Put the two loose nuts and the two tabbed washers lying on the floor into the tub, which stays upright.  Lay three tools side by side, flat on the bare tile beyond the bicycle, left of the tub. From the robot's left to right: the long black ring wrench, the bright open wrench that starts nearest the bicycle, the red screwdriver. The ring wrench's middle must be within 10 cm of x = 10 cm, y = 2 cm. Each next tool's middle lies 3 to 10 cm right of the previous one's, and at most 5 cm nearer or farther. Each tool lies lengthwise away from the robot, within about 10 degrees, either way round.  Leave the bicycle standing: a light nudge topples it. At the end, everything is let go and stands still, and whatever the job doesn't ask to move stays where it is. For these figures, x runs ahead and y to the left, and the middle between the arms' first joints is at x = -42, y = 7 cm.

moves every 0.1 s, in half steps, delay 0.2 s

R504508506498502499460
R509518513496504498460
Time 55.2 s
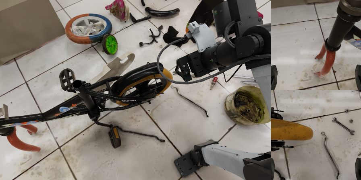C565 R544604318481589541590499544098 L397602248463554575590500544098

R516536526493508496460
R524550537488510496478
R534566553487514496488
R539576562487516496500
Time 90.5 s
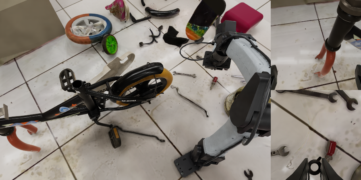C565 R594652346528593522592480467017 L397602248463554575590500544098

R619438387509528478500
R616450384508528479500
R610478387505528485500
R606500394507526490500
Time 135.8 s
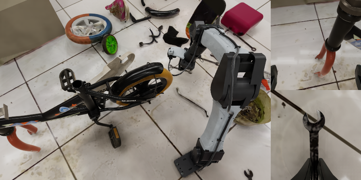C565 R555665355482598502535505594010 L397602248463554575590500544098

R356504520469586527491
R356508520467586526491
R364506517470578521491
R372502519475570519491
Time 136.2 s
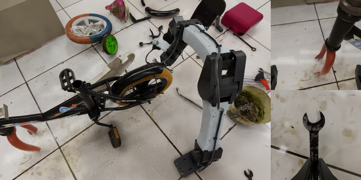C565 R530664358471596499568521571010 L397602248463554575590500544098

R392508515482552513491
R408514510489540508491
R434520512496526504491
R453520514500516504491
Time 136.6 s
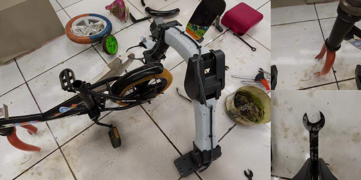C565 R513666359465594497581532549010 L397602248463554575590500544098

R466520519504510504491
R470522521505506503491
R471524517505502503491
R471526513
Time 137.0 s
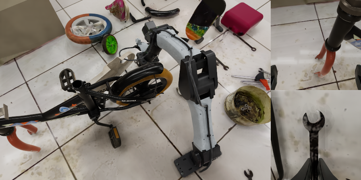C565 R507669358465593497585534540010 L397602248463554575590500544098

R476522513505500503491
R482516513507500504491
R487510513508500502491
R489510508506498501491
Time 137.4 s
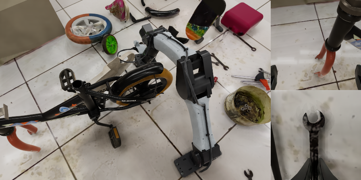C565 R504673359465593496585534540010 L397602248463554575590500544098

R490506506
R490506506
R491506504
R491506504
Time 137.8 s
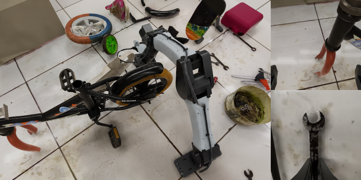C565 R504673359464593498585534540010 L397602248463554575590500544098

R494506504
R496506503
R502508501
R504506502
R504504500
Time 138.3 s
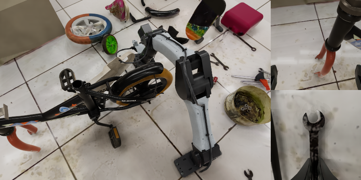C565 R503674360463593499585534541010 L397602248463554575590500544098

hold
hold
R502496501500500500518
R502494501500500500518
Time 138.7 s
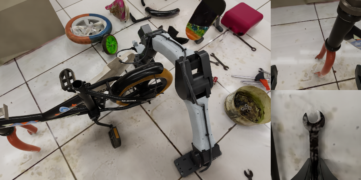C565 R503674360464593499585533541010 L397602248463554575590500544098

R502494501500500500515
R505496503
R513488502
R521478502
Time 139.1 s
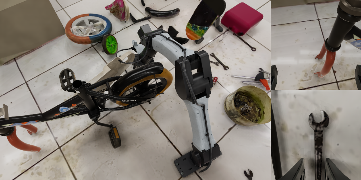C565 R502674359462593498584535541027 L397602248463554575590500544098

R538462504502504496500
R551448501
R582434501503514495514
R606420499505522494514
R629414493507530490507
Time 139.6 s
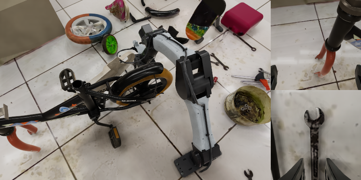C565 R507673359464593497586534539033 L397602248463554575590500544098

R640418489509536487500
R652434482508542484500
R658450478504546482500
R663460478505550480500
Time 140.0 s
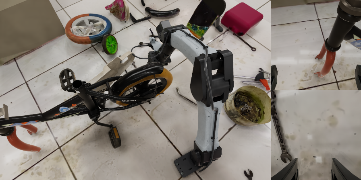C565 R525667358469595502592529526040 L397602248463554575590500544098

R663462478508550479500
R662462476511550479500
R663460478513550478500
R663460478516552477500
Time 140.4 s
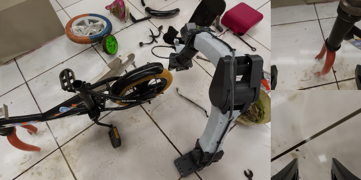C565 R551665352480598506598520502040 L397602248463554575590500544098

R663462478519552476500
R654468478519550476500
R644470480519546476500
R626474485518540478500
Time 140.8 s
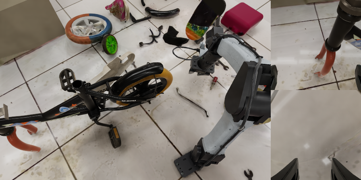C565 R576664346493599511597509476040 L397602248463554575590500544098

R614478486517536479500
R589488491516530481500
R572496495514524485500
R546498503513516488500
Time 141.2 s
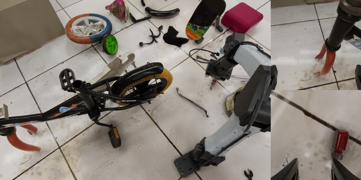C565 R595666342505599515590502456040 L397602248463554575590500544098

R531496509512510490500
R521490511511506492500
R516488508510506494500
R513486504507506495500
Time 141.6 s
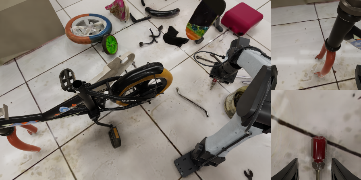C565 R601669341510598517587500451040 L397602248463554575590500544098

R512484504506504496500
R512482504506504496500
R512482504506504496500
R510482503506504496500
